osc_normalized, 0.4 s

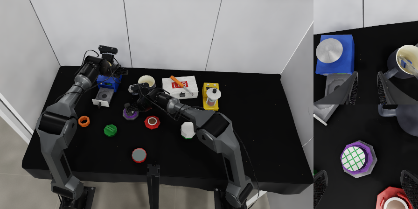R 366 80 78, 37 38 -85, 46 -87 -19, 99. L 481 177 192, 61 -16 -78, -21 -98 4, 26. Camera -243 -19 961, 58 1 -81, 2 -100 0

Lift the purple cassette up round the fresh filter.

[-0.016, 0.066, -0.028, -0.126, -0.114, 0.218, -1.00, 0.000, 0.000, 0.000, 0.000, 0.000, 0.000, 0.48]
